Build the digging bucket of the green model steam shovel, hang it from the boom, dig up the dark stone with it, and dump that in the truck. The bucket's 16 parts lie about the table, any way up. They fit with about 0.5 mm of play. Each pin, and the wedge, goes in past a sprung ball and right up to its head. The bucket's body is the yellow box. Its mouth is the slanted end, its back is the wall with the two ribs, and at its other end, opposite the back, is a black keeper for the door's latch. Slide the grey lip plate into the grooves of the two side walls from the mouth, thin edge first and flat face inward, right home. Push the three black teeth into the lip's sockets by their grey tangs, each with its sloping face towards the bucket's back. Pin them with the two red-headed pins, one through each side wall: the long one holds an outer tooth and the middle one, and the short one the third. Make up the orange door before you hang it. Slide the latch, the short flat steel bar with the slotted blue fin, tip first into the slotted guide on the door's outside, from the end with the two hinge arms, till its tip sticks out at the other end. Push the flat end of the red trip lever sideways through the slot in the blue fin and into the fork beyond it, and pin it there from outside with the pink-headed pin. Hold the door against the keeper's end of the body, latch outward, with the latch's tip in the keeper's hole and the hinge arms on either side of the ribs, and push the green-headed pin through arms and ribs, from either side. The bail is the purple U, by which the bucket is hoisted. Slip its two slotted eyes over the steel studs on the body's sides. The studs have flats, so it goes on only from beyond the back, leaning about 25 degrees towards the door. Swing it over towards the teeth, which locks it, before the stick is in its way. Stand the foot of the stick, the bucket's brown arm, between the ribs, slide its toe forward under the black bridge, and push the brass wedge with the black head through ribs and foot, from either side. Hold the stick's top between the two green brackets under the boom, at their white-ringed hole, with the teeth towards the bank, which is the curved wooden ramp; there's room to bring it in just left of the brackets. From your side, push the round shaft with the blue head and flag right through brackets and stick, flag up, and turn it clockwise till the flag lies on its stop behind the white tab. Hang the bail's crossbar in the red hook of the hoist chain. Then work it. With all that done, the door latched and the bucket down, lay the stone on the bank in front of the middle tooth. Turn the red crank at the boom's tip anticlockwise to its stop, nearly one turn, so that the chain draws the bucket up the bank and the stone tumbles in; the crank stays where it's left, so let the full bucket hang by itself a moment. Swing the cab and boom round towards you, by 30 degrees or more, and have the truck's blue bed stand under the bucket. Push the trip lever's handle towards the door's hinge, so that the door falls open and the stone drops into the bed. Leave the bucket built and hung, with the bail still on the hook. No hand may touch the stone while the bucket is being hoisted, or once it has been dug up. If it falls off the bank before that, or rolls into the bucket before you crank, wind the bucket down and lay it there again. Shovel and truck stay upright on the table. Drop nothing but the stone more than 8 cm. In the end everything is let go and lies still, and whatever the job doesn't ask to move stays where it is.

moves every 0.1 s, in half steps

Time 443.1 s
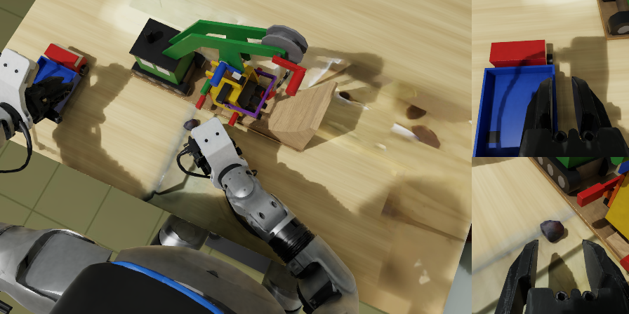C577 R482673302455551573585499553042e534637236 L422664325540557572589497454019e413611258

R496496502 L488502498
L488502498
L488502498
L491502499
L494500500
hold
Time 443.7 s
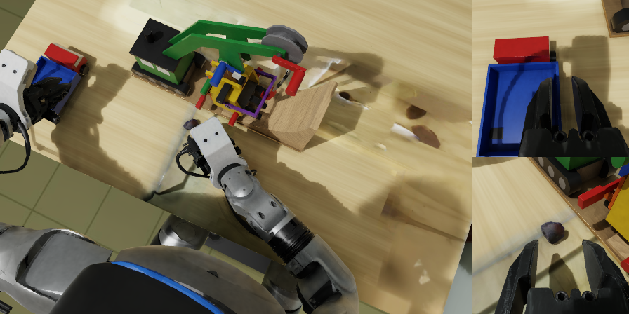C577 R482673303454551573584499554042e534637237 L420664325538558572589497455019e413611258

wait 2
Re517482519
Re530464540
R500504496e532450551
R501512491493502505500e522452547
R503516492491504504500
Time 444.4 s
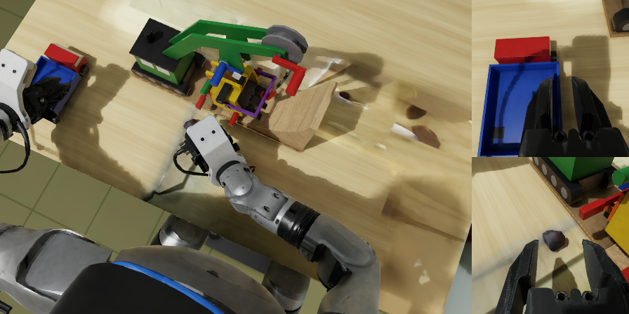C577 R481671303452549573583497556042e538629245 L420664325538558572589497455019e413611258

R507514495493504503500
R511510500496506502500
R510502502
R510502504
R510502502
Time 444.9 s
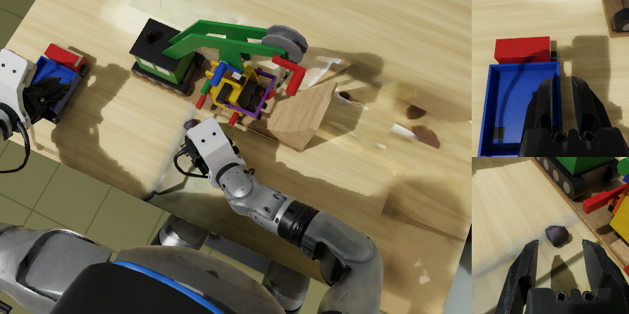C577 R481672302453550573583499555042e538628246 L420664325538558572589497455019e413611258

R508502503
R508502503
R508502503
R508502503
R508502503
R508502503
R506500504
R503500503
R503500503
R503500503
hold
R495510509497496499500 L499512503
R490518513497494497500 L498522505
R490516513497494497500 L496522502
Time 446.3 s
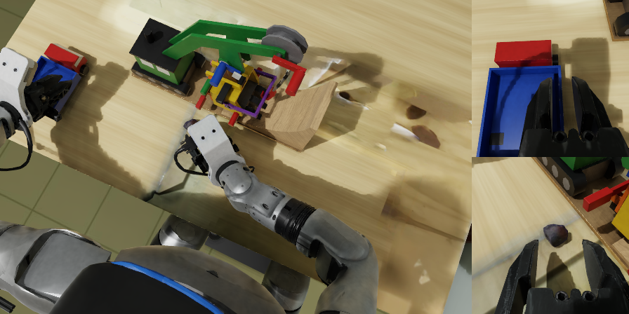C577 R481674304453552571583499556042e537629246 L420665326538557573589497455019e414613258

R493514514 L496526495
R493514514 L500522496
R492512512 L504522498
R497508508 L501516497
R496510506 L501516497
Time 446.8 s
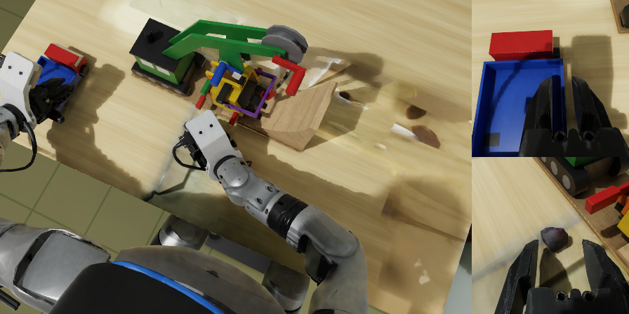C577 R480677306453553571583499556042e533629247 L420669326538557573589497455019e415617259

R494512507 L502516499
R492514508 L504518498
R494512507 L504518498
R495508504 L503512497
R498504501 L504508498
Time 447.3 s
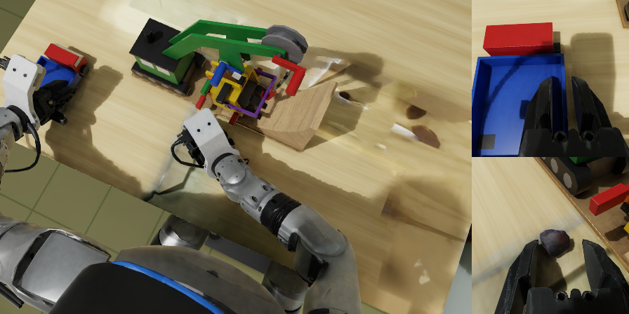C577 R479679307453552571583499556042e530630247 L420671327538558572590497456019e416619260

L504504498
R497500499 L502502499
L504502498
R497500497 L504502498
L504502498
L504502498
L504502498
L504502498
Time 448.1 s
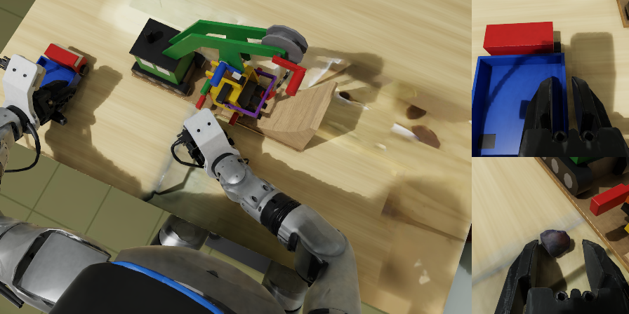C577 R479679307452552571583499556042e530630247 L420671327538558572590497455019e416619260

L504502498
hold
hold
hold
R500502500500500500468 L502502499499500498481
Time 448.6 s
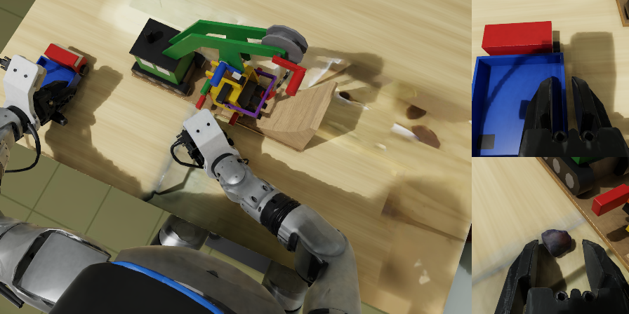C577 R478679307452552571582499557036e530630247 L420672326538558572589498455013e416619260

R500502500500500500468 L502502499499500498481
R501500502500500500480 L502500499499500498493
R501500502500500500484
R500502500500500500484
R500500500500500500484
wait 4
R510480487
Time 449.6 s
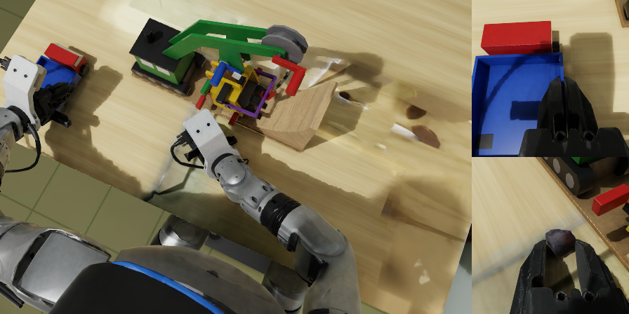C577 R479679307452552571582499557027e531630247 L420672326538558572589497455003e416619260

R520462474
R533452465501510491490
R532452463502518484490
R535458466503524477490
R543466469504528472490
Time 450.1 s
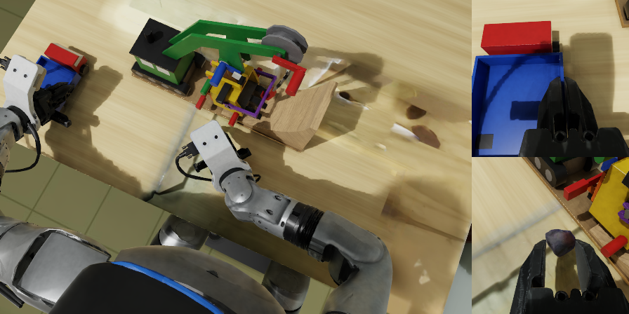C577 R488671300467556576587488547027e541627246 L420671327538558572589497455003e416619260

R547470474505528472490
R549472477505530472490
R550476485505530472490
R553480491505530470490
R552486500505530470490
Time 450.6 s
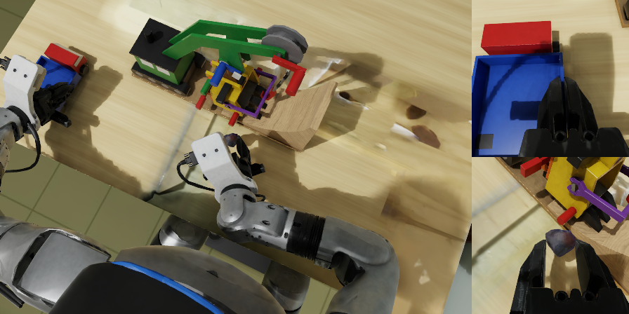C577 R499667297498557582590466527027e543626245 L420671326538558572589497455003e416619260

R548488506505530472490
R546492511506528474490
R545496514505526476490
R538498512502522480490
R525498509502516488490
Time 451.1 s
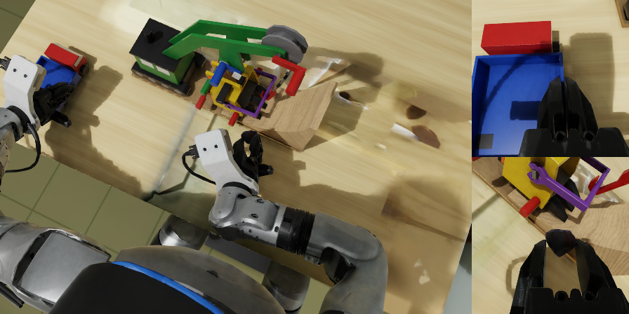C577 R508667298522553582586449510027e539627247 L420671326538558572589497455003e416619260

R520498507502512490490
R518496508502512490490
R518498508502512488490
R520498507502512488490e488514492
R523496508502512490490e489516489
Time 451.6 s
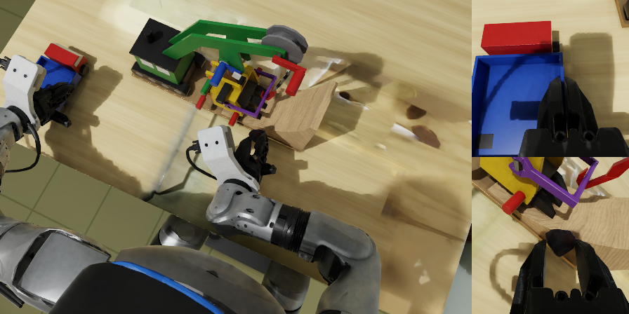C577 R512667299532551580582443504027e538628247 L420671326538558572589497455003e416619260

R519494509505510491490
R513492510504508494490
R504496505
R503496503
hold
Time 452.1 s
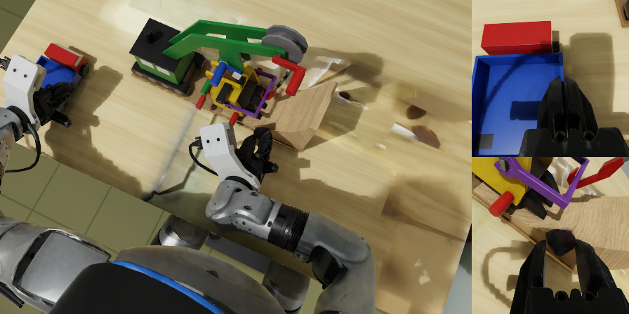C577 R514667300536549579580440500027e536629246 L420671326538558572589497455003e416619260

hold
R504500516
R507502532501504502490
R510504544
R512502545
R511500532
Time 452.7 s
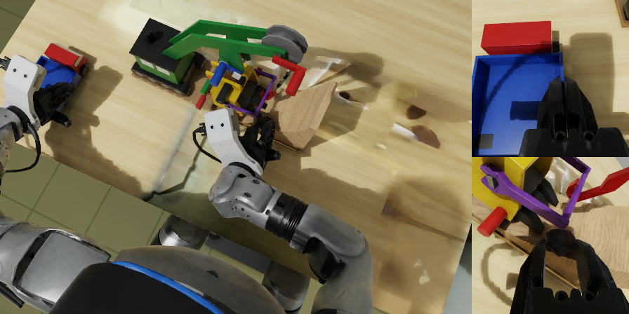C577 R516668306537550578581441499027e535627248 L420671326538558572589497455003e416619260

R510500528
R509500527
R509498527
R508498520
R505496517
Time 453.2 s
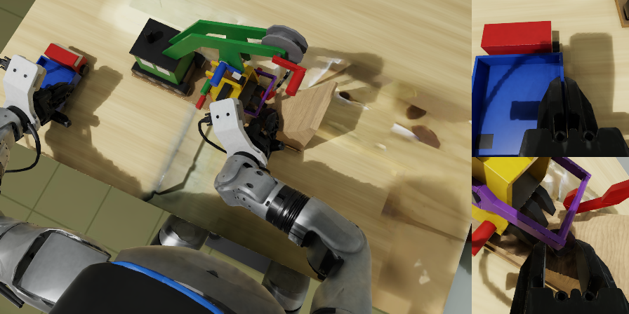C577 R518669309537550578581441499027e534626250 L420671326538558572589497455003e416619260

R508496518
R508496518
R509498516e495504498
R506500510
R506500508
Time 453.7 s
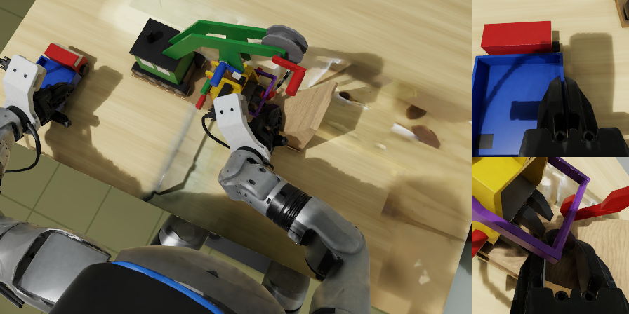C577 R519669312537550579581441499027e534627249 L420671326538558572589497455003e416619260

R504498505
R503498503
hold
hold
R501498502502502499514
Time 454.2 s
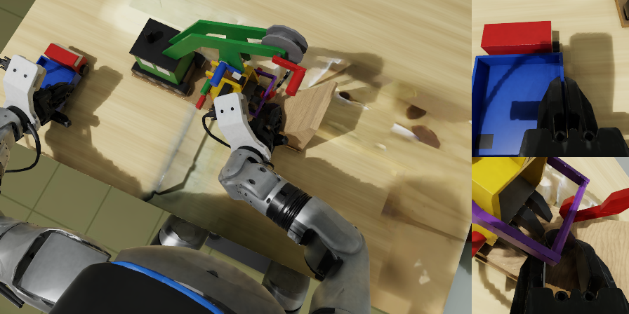C577 R519669312537549579581441499028e534627249 L420671326538558572589497455003e416619260

R501500502502502499507
hold
hold
hold
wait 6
R492494490 L504474494500502500498
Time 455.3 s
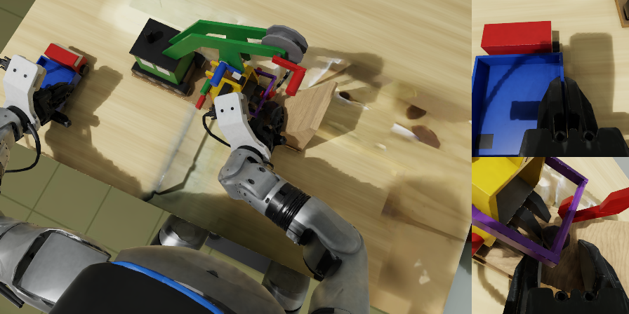C577 R519669312538549579581441497034e534627249 L420671326538558572589497455003e416618259

R483490481501500502500 L511446489500504500498
R476490469500498506500 L535442475506514498498
R476492462501496508500 L562450472512524493498
R475490461503494507500 L572462465514528492498
R478490464507488512500 L570466464515530494498
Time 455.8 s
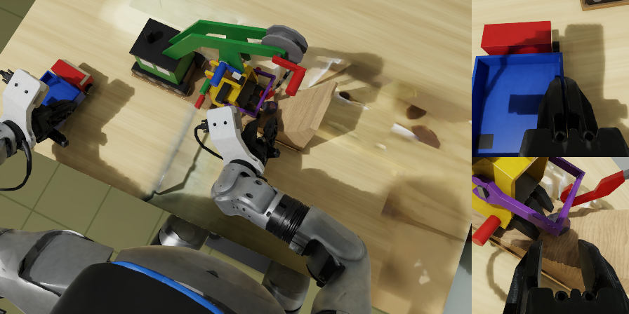C577 R515667306535548581583444497034e536629246 L425667314545563563583495445003e412608255

R480492467511484517500 L572468459515530494498
R479490472515482520500 L569470458514532496498
R481486475515480520500 L570472455512532497498
R481484475516478522500 L572474455513532495498
R485484474516478522500e535506459 L571476451512532493498
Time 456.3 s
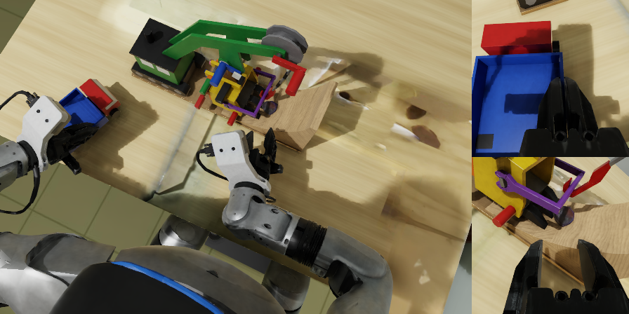C577 R513665300519543588589455502034e544630240 L437665302558562553570496429003e411601253

R494482470516480524500e542502454 L573478452510532494498
R507474469516480524500 L576480453508534494498
R514470470518480523500 L578480452508534494498
R517470467516478524500 L580482453508534494498
R518468464517478525500 L584482456508534494498e501500502
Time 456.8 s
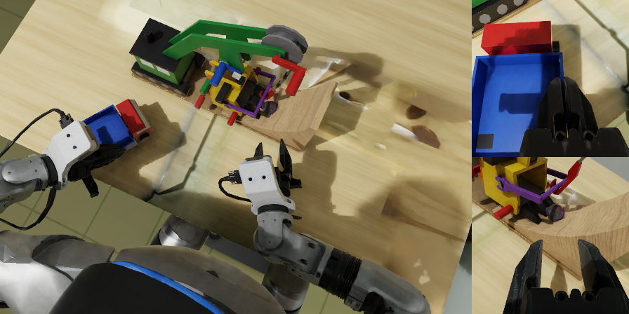C577 R517661294502534594594468509034e554627229 L452664291569560539551497414003e411598255

R522468465516478524500 L582486457506532493498e501504502
R524466464517478525500 L581488462504532494498
R533464465517478525500 L584490463502534495498
R535466464516480524500 L581492462501534497498
R544464466516480522500 L579494460499532498498
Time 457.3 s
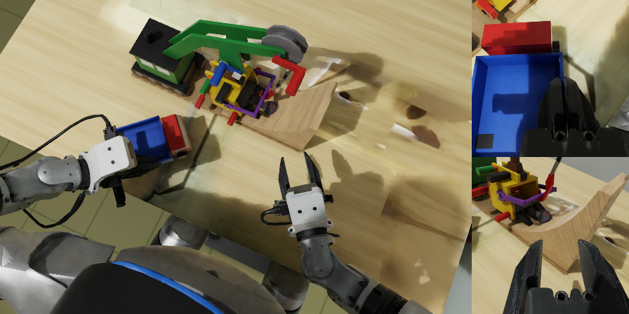C577 R525654286484522596596481520034e562619216 L468662285577559523530499405003e412601257

R553464467516482522500 L581496462499534498498
R560464468515484520500 L580496462498532496498
R565466469514486522500 L580498458497534497498
R571466468513486521500 L580500458497534499498
R575466471512488519500 L579498460497534499498
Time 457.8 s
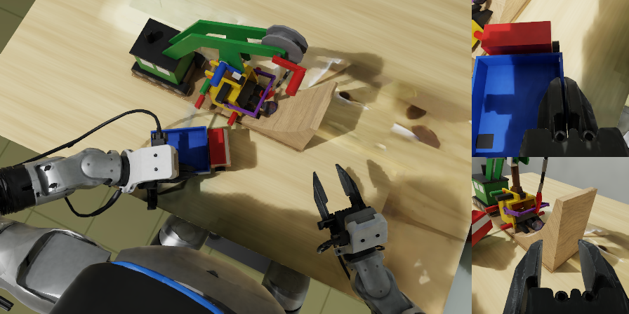C577 R536647280468508594594492532034e565612209 L485662280581558505508499400003e415612261

R552478480507494512500 L579504467497534499498
R530492489502500506500 L575506473497532499498
R513502495 L570506480499530498498
R511504495 L544508486500522500498
R511506495 L533512491502516499498
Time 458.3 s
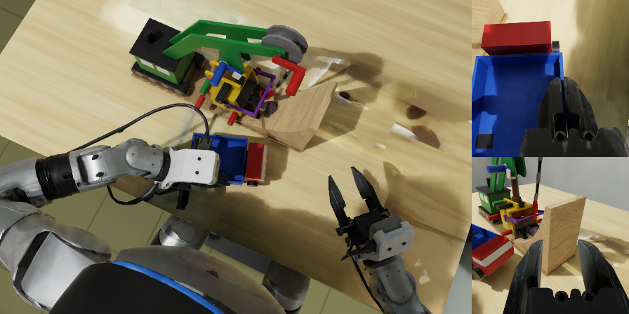C577 R540644278465504594594495535034e565611208 L498665277580559488489496401003e422624267

R509506496 L528512495503512497498
R511504495 L532510498504512494498
R509504496 L528506499504510494498
R509506496 L524498501506508493498
R509506496 L520496500505506491498
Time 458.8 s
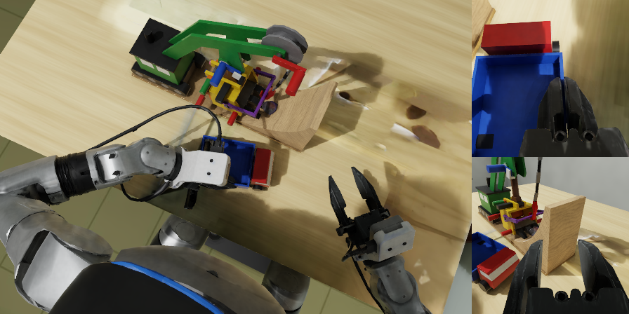C577 R540644278465504594594495535034e565611208 L501670276578561484485494401003e426628268

R509506496 L517496499505506491498
R509506496 L517492499504506490498
R509504496 L514496498505504491498
R509504496 L514500498504504494498
R506504498 L513500499504504494498
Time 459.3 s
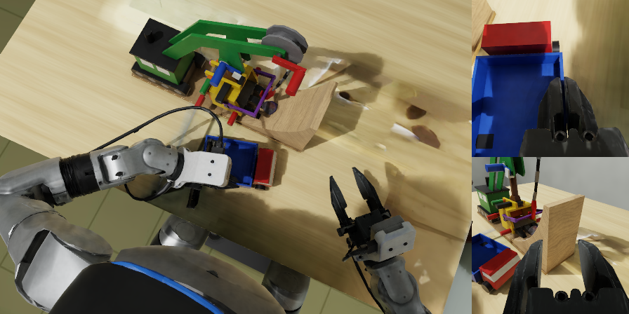C577 R541644278466504594594495534034e565611208 L502671277579559484483496401003e427630268

R506504498 L510498498
R506504498 L507496497
R506504498 L507494497
R506504498 L507494497
R505504496 L507496497
R506502498 L507496497
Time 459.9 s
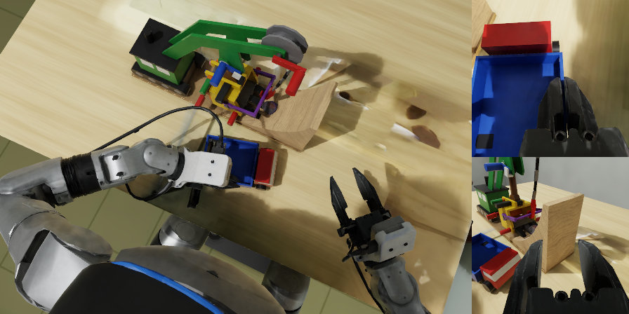C577 R541644278466505594594495534034e565611207 L503671277580558484483497402003e427630268

R504500498 L507494497
L507494497
L507494497
L507494497
L507494497
L505496496
L506496498
L506494498
L506494498
L506494498
L506494498
L506496498
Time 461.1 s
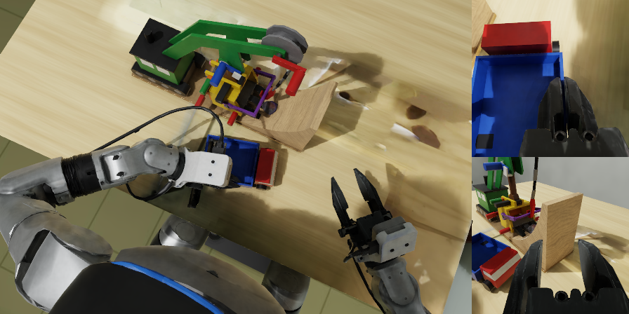C577 R541644278467505594594495534034e565611207 L503671277580558484483497402003e427630268

L505496496
L505496496
L505496496
L506496498
L505496496
L505496496
L504494498
L503496497
L495478498499500498530
L486460502500500500530
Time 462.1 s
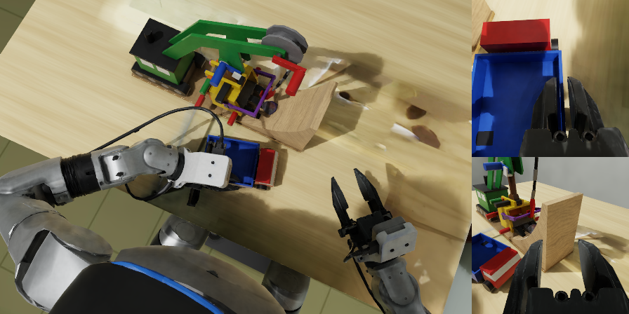C577 R541644278467505594594495534034e565611207 L501670277579560484482497402019e426629268

L477442507503500497521
L475434513506500493500
L468436527519502488500
L466436543532504482500
L477450538529504481500
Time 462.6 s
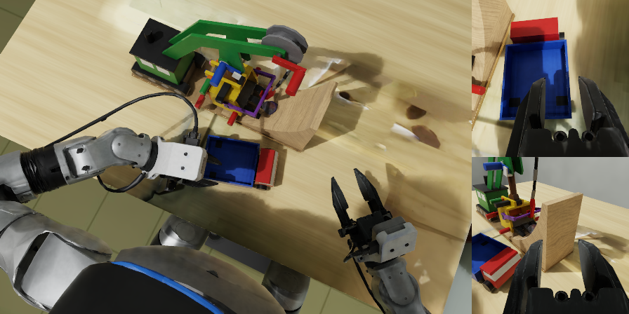C577 R541644278467505594594495534034e565611207 L493660281580559489482507402031e419618267

L488448538535504481500
L491446541540502481500
L497440540548502480500
L510434535549504477500
L519432529550506479500
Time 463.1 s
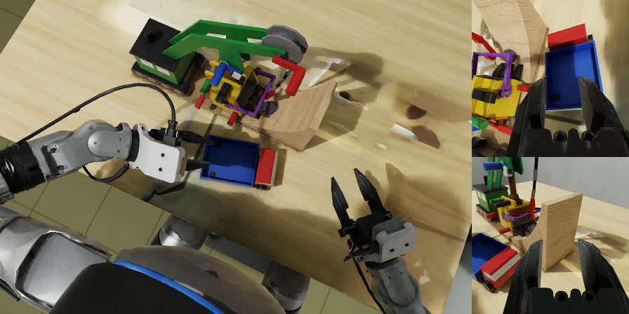C577 R541644278467505594594495534034e565611207 L491651288586551504483536408031e416612265

L520432526548506480500
L521434524548504480500
L518436523548504480500
L519436520549504482500
L517436521549506482500
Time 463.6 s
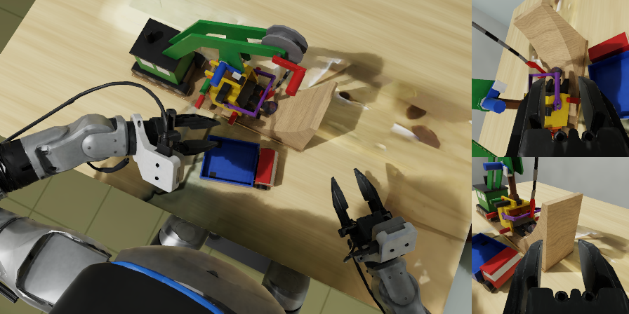C577 R541644278467505594594495534034e565611207 L494639293591537517487566426031e416609265

L517436521547506483500
L517438521547504483500
L518438523547504483500
L517438521548504480500
L520436518548504480500
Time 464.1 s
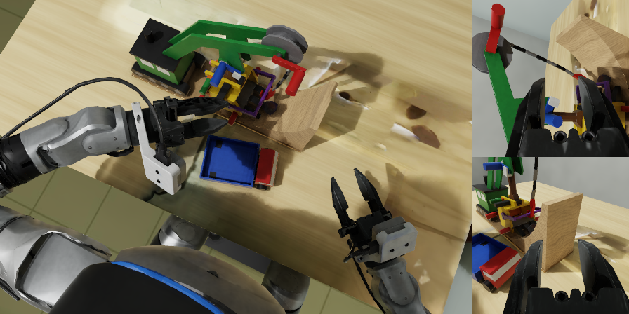C577 R541644278467505594594495534034e565611207 L498627297595519523495588452031e417611266

L522440517547502483500
L534438509548504484500
L546442502546504485500
L564442493543504484500
L577446487544502486500
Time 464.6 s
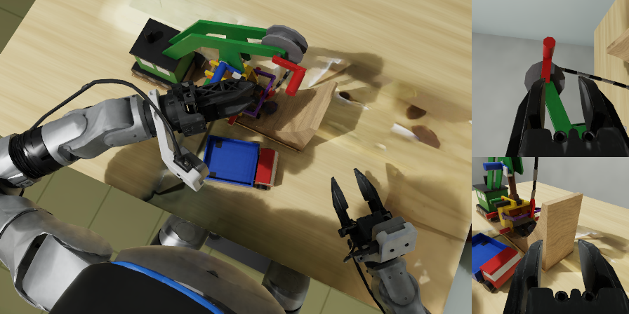C577 R541644278467505594594495534034e565611207 L508613299597497524507599484031e422618271

L554470488527500493500
L523494493513500499500
L501504497
L501496497
L502494499
L502494499
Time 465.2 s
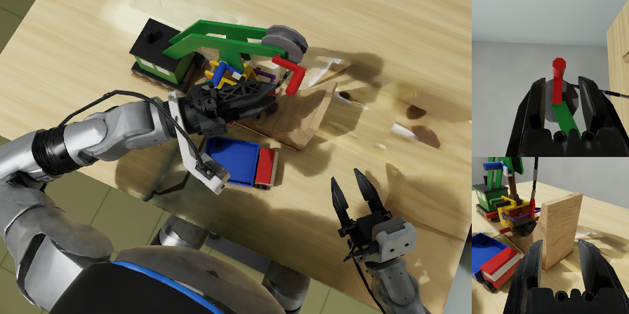C577 R541644278467505594594495534034e565611207 L513612297597494523508599492031e427622274

L500494500
L500494500
L500492500
L500494500
L500494500
L500492500
L500492500
L500494500
L500492500
L500492500
L500494500
L500492500
L500492500
L500492500
L500492500
L500492500
L500494500
L500496500
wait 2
L512496504
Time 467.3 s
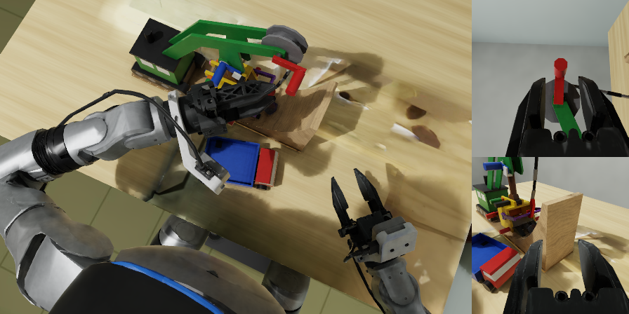C577 R541644278467505594594495534034e565611207 L513611297597493523509599493031e427622275

L523496508
L520502507
L518508508
L518506506
L519504505
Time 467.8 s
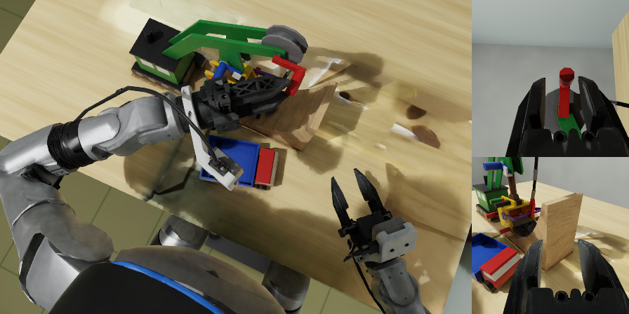C577 R541644278467505594594495534034e565611207 L518610298597492522509599493031e431624277

L510506504
L510506504
L512502504
L517500504
L514502503
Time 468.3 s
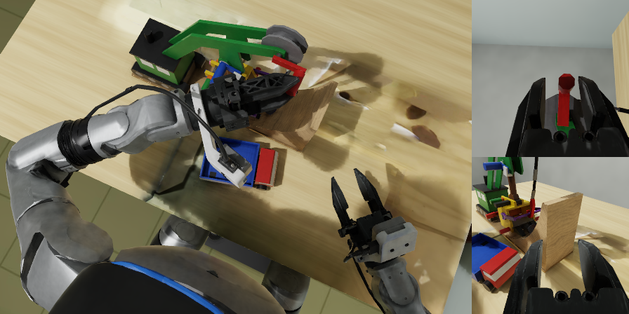C577 R541644278467505594594495534034e565611207 L521610299597493522509599493031e434625279

L508504503
L503504501
hold
hold
hold
L502502499502500499469
